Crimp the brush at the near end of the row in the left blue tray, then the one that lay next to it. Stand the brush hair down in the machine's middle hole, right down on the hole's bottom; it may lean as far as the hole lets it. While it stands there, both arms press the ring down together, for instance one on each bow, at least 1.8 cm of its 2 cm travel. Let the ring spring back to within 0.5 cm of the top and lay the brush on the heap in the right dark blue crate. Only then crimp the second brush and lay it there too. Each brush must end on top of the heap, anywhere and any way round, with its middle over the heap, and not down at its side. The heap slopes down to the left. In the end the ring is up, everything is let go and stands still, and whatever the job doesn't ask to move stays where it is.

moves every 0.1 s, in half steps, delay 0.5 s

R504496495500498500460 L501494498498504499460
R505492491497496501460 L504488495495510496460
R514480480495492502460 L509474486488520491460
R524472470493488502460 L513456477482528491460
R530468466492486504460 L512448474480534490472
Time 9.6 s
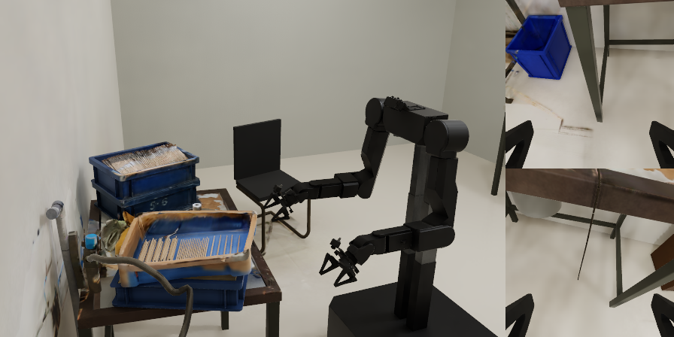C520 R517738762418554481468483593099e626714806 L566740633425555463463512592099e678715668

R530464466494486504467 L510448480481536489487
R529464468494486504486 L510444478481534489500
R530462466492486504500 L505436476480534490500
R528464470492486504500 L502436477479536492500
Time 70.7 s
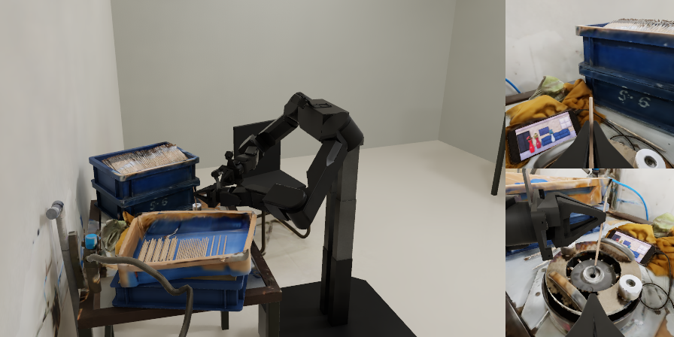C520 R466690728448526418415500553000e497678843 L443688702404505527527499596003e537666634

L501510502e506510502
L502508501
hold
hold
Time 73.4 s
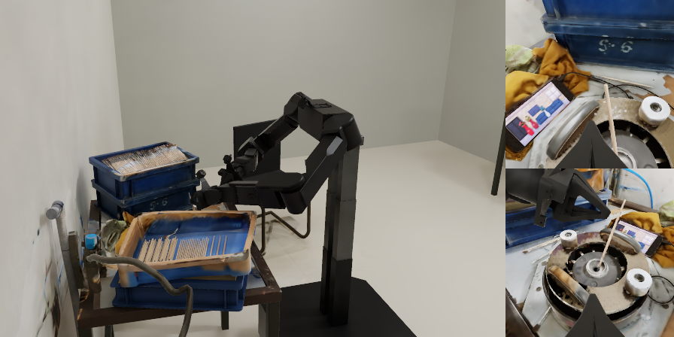C520 R466694724449534421416501554000e495681837 L440695697428546551561507579000e532647629

R494528455515500492500 L461518505479516479500
R494530465514500494500 L473528513482514482500
R494530471509500496500 L473530507485508487500
R493520488505500497500e501508484 L483516495490502493500
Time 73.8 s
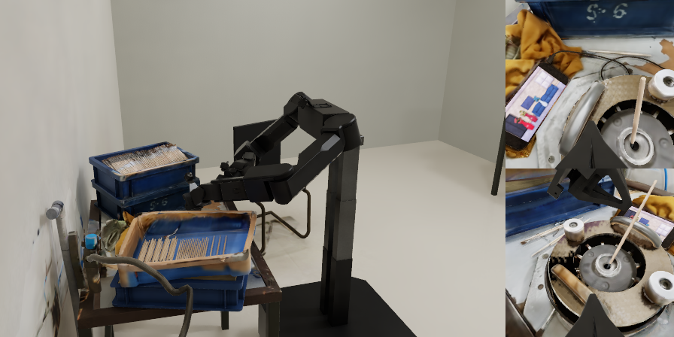C520 R466700715453546425416501554000e490682827 L435700695448565555575505566000e523641635

R495522496e507510496 L483514487494496498500
R496524501 L487516486
R498532501 L487522486
R499528502 L487518486
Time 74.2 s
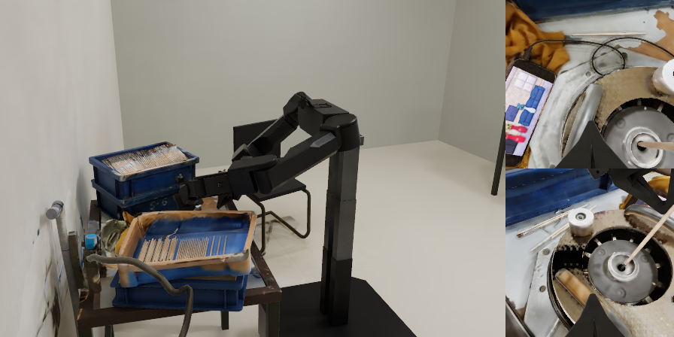C520 R465707707455556430416501554000e487683817 L431707700468579552585500553000e511638648

R499524502 L487514486
R499522502 L487512486
R499524502 L487514486
R499526504 L488516484
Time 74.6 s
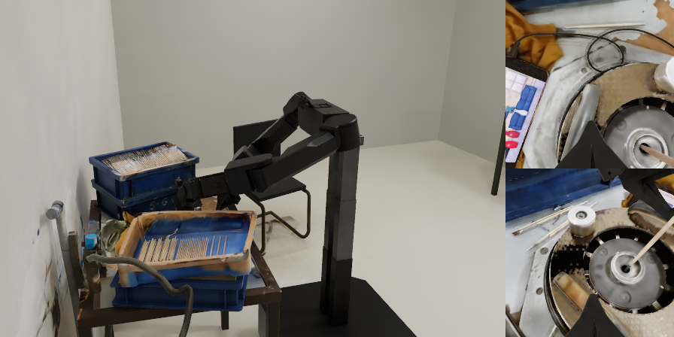C520 R465710706456556430416501554000e488684815 L431710700470580551585499552000e509638651

R501522504 L488510484
R501518502 L488506484
R501518502 L487506486
R501518502 L488506484
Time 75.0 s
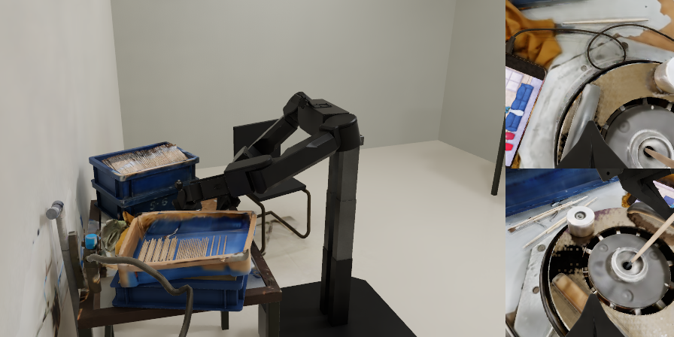C520 R464712706455556430416501554000e489685815 L431712700470580551585499552000e509640652

R503518505 L488506484
R503518505 L488506484498496501500
R503518505 L488506484498496501500
R503518505 L488506484496494501500e502508501
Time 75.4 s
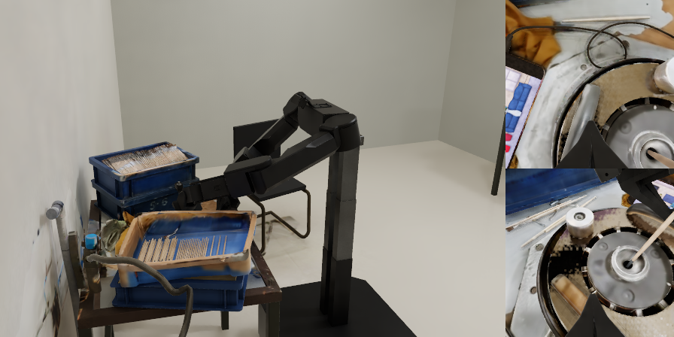C520 R464713706455555430416501554000e489686815 L431713700470580552585499552000e508640653

R503518505 L488506484495494503500e502508499
R503516505 L490508485498492501500
R503516505 L491510483498492501500
R503516505 L491510483498492501500
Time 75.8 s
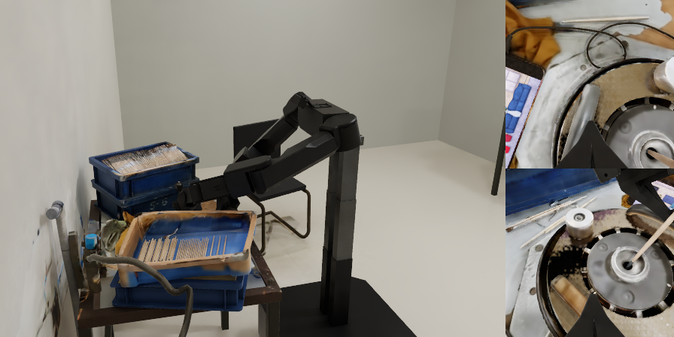C520 R464713705455555430416501554000e489686815 L431713700470580552586498551000e508640653

R503516505 L491508483498492501500
R503516505 L491510483498492501500
R503516505 L491510483498492501500
R503516505 L491508483498492501500
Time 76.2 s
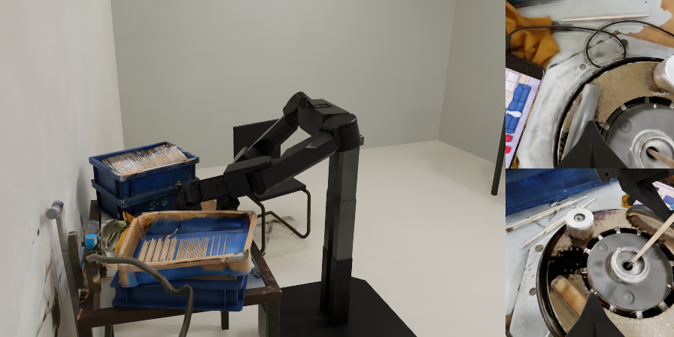C520 R464713705455555429416501554000e489686815 L431713700471581551586499551000e508641653

R505506506 L491500483498492501500
R505496506 L491490483499492502500
R501472504 L492462479499494502500
R497448503498498499500 L490436476
R480436505482500503538 L488416461
R467434505472502504538 L486404456500498506500
R460452515479504506529 L490428462
R458468523480504505509 L494436457
R454470522472504502500 L496434455
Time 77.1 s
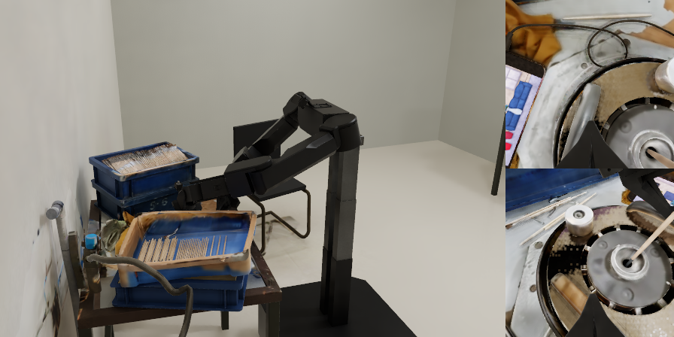C520 R464713706456558431416501554000e489685815 L431712700471582549585498553000e509640652

R448476527477508502500 L492428450e517474476
R441480531479510502500 L487422444501496504500e517472476
R443474523474506503500 L488428442503494505500
R447478524479508502500 L486434442499494504500
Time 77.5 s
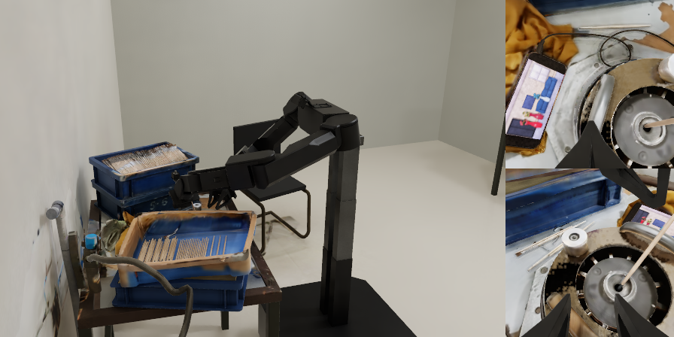C520 R460703704455545423416507553036e489685817 L430700694470582549585500553000e511633648

R446486515483508501500e510508503 L489442451499494504500
R453490503485506502500e505508491 L488456463501494504500
R454492495485506500500 L494466469
R478486483488500499500 L494472471
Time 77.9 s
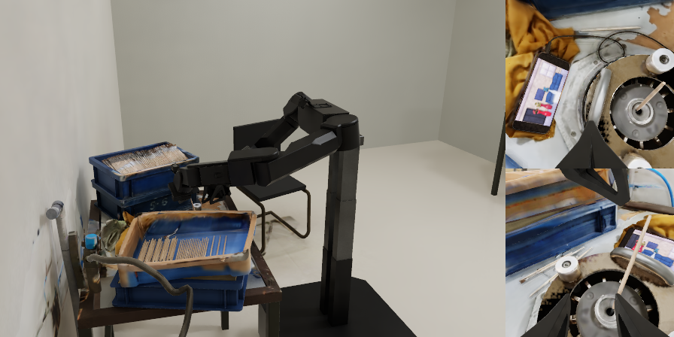C520 R454698705454528416416516552037e491686820 L431690688471582550586499551000e513630645

R482482482492502500500 L492474477499496504500
R484480485493502502500 L494476479
R484480483495500503500 L495480482
R484478483 L494482484
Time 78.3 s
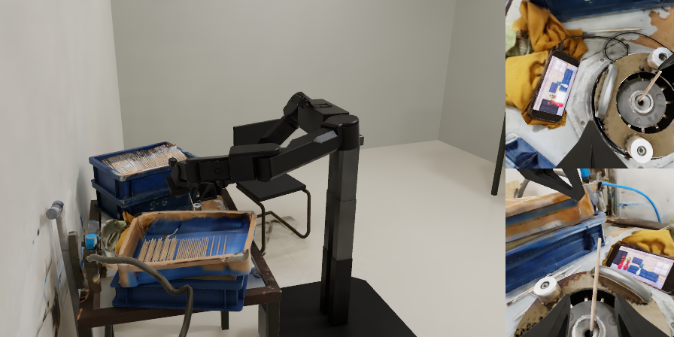C520 R445697707450518415418521553037e493688821 L430683683471581550585499552000e514626644

R482476484495500503500 L494480484
R484476483493500502500 L494482484
R489478486493500502500 L496484486
R491476489 L498492491
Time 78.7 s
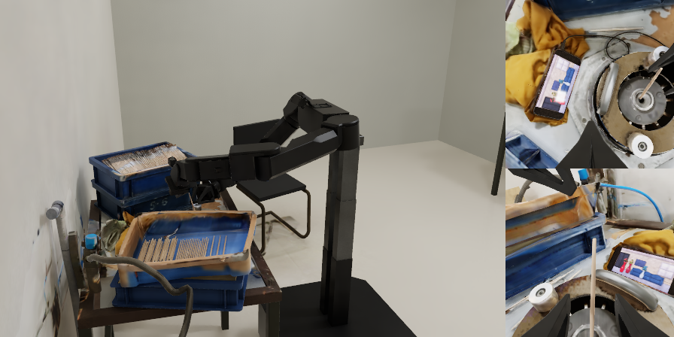C520 R443699704450516415418524553037e492689818 L429682681470582550585499552000e514625643

R492476493
R492474493
R493474494
R495474494
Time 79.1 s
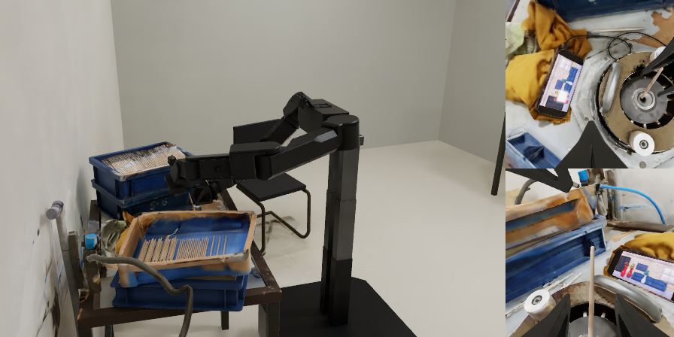C520 R441699702450515415418524553037e492688816 L429680680469581549585500553000e514624643

R495474494
R496474493
R497478495
R499486496
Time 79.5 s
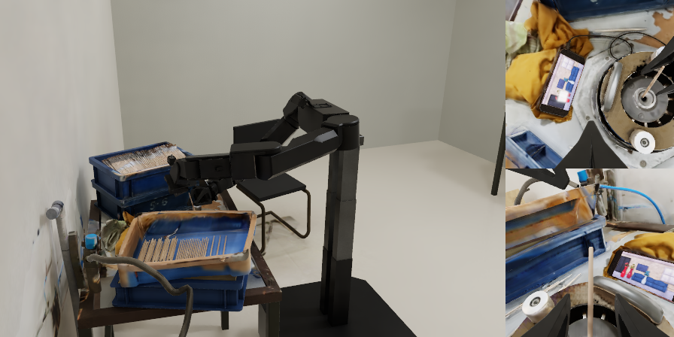C520 R440699702449515415419524553037e492689815 L429679679469581549585500553000e514624643

R500492500
R498494499
R500494500
R500496500
hold
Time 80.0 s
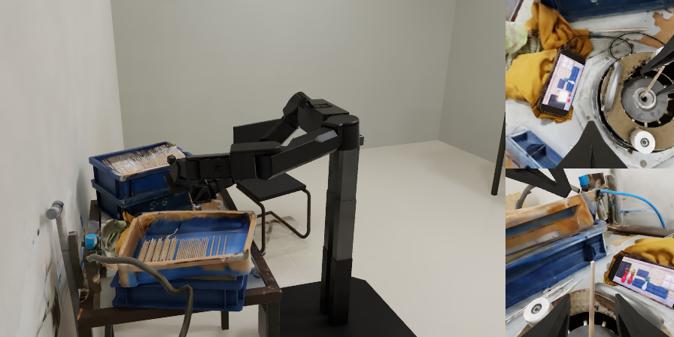C520 R440697701449514415418524552037e491688815 L429679679469581549585500553000e515624643

hold
R500498500500500500463
R500498500500500500463
R500498500500500500477
hold
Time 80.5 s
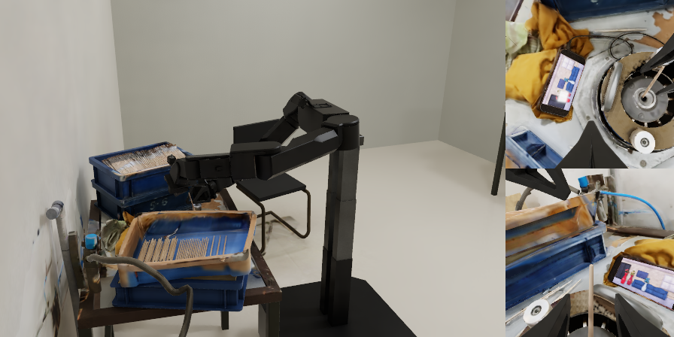C520 R439696701449513415418524553037e491688815 L429679679469581549585500553000e515624643

hold
hold
R498490501
R496478501
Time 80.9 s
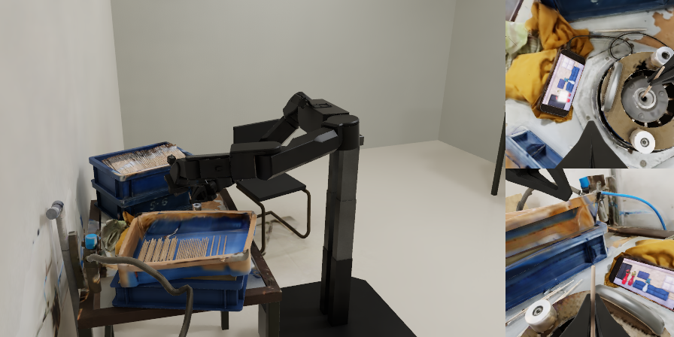C520 R440696701450513415418524552003e491688815 L429679679469581549585500553000e515624643

R487448502
R481428507
R480406513508496507498
R485400516518492509498
R484396527525492514498
R484402533529492515498e460428524
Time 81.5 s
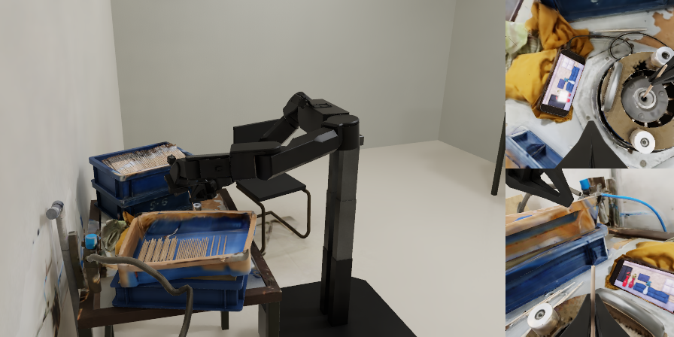C520 R439693701450514415418525552003e489686814 L429679679469581549585500553000e515624643

R488430526521492512498e474450517
R491456518512496510498
R489492518507502504498
R489504518506504502498
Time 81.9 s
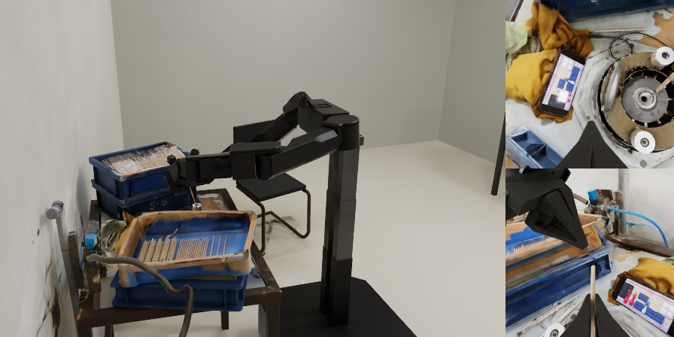C520 R437675700454520413415519549003e483679814 L429679679469581549585500553000e515624643

R489512518
R489510516
R489508516
R489508518
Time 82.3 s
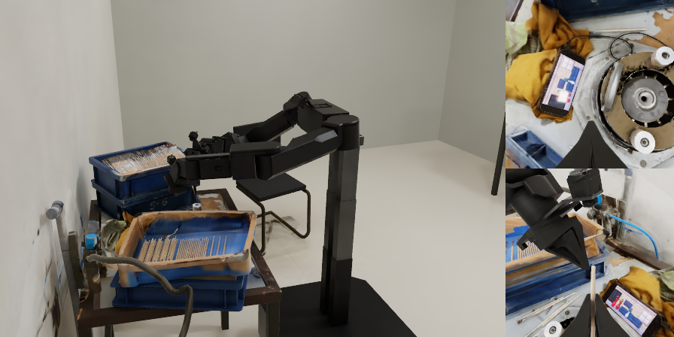C520 R437662702458527414412508546003e478669815 L429679679469581549585500553000e515624643

R490506514
R494504507
hold
hold
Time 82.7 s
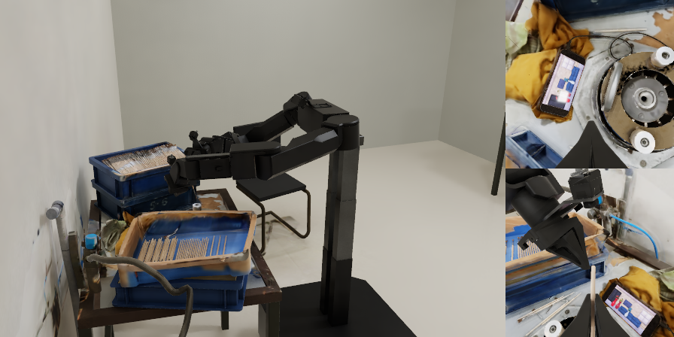C520 R437662702458528414412508546003e477669816 L429679679469581549585500553000e515624643

hold
R498494506504498501498
R497488510509496505498
R492472519521492508498
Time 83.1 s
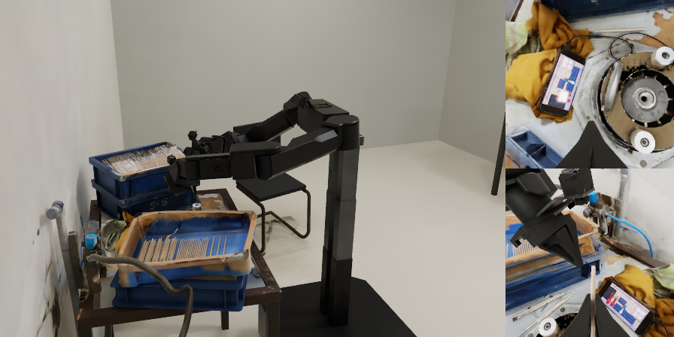C520 R436662704456528415412507547003e477668817 L429679679469581549585500553000e515624643

R493466525528488510498
R488454528532486513498
R487458532534486512498
R485460531535486510498
R482462534535488510498
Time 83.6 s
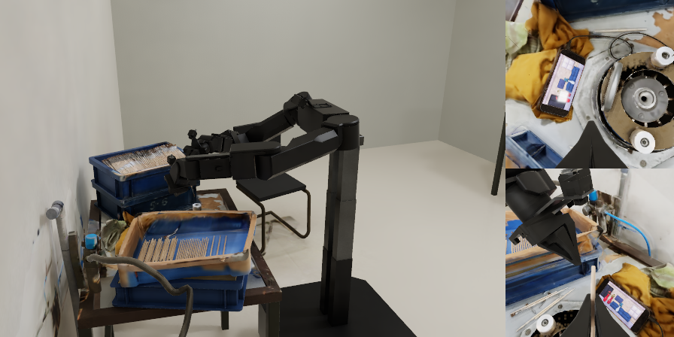C520 R435661705457532416411503546003e476665818 L429679679469581549585500553000e515624643

R479464536532490511498
R479468538533490510498
R478482546535488508498
R474492553535488510498
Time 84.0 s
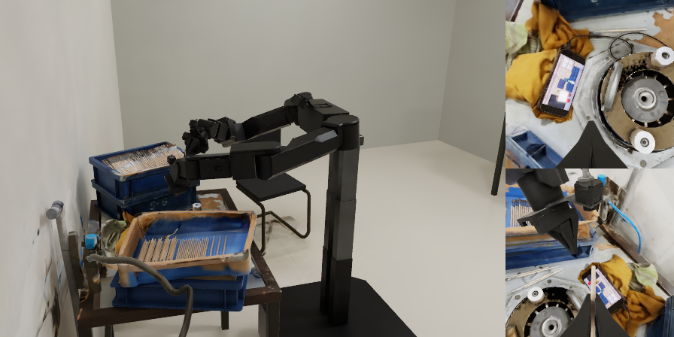C520 R435652710463548420407483533003e472651821 L429679679469581549585500553000e515624643

R469504564533492510498e505464520
R470512568533492508498e505470520
R472512567533490508498
R472506567533490510498
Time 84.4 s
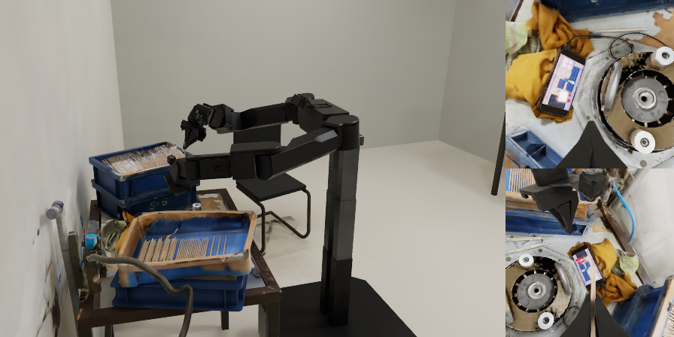C520 R434645717466563431407468517003e470637823 L429679679469581549585500553000e514624643

R472506567533490510498
R474512567533490508498
R474512567533490508498
R474510569533490510498e511452514
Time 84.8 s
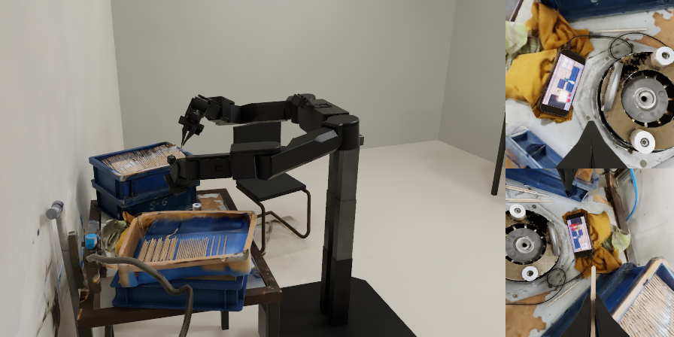C520 R430646729466576445410457497003e470628826 L429679679469581549585500553000e514624643

R472522569531492509498e510460515
R470532573530494511498
R480532553520496504498
R487542546516496501498
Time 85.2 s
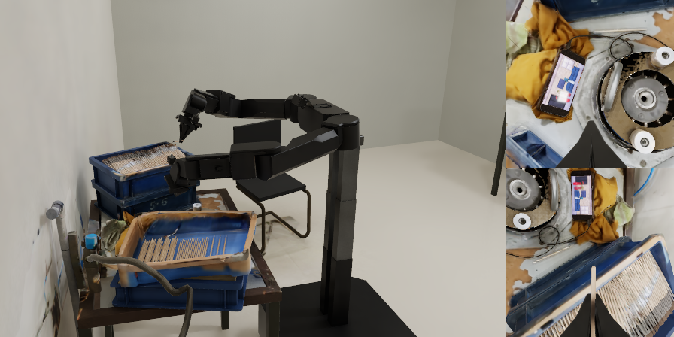C520 R426648743464586464416453473003e471620830 L429679679469581549585500553000e514624643

R484552549518496503498
R485566558518496501498
R492550543513498500498
R496546534509498498498
